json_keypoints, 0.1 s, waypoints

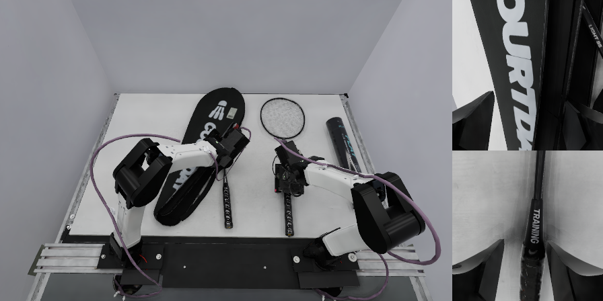R 232 -213 21, 36 -1 -93, -1 -100 1, 44. L 371 86 69, 73 28 -63, -33 -66 -68, 70. Camera -163 -7 854, 57 1 -82, 1 -100 -1
{"right": {"points": [188.8, -211.4, 132.8, 232.7, -180.5, 20.8, 232.0, -244.7, 21.2]}, "left": {"points": [283.2, 52.5, 144.4, 355.9, 56.0, 39.1, 385.6, 115.0, 99.6]}}

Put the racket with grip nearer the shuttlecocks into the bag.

{"right": {"points": [178.8, -211.4, 125.5, 222.5, -181.3, 13.3, 221.5, -245.2, 13.9]}, "left": {"points": [283.2, 51.5, 144.1, 355.8, 56.1, 38.7, 385.5, 114.7, 100.0]}}
